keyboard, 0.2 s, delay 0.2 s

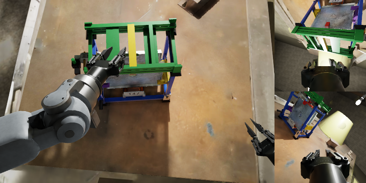R 405 928 197, -41 28 87, 61 -62 49, 21. L -57 681 361, 33 49 81, -93 32 18, 43. Camera 1149, 0 95 32, 100 0 0

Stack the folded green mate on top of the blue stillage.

R> x1 L> a24 f5 i2 e3 l5
